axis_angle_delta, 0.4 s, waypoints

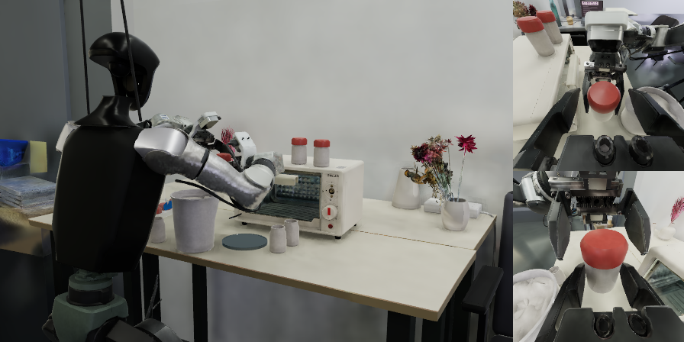R 322 -42 168, 14 97 -21, 99 -15 -2, 41. L 319 -43 209, -8 -91 -41, -100 8 1, 65. Camera -730 -816 412, 83 53 -18, 54 -84 0

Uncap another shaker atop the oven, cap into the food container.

right position: -0.2 0.0 0.0; rotation: 0.13 0.24 0.96 0.6; gripper: 3.0
left position: 0.2 0.0 0.0; rotation: -0.44 -0.40 0.80 0.5; gripper: 3.0
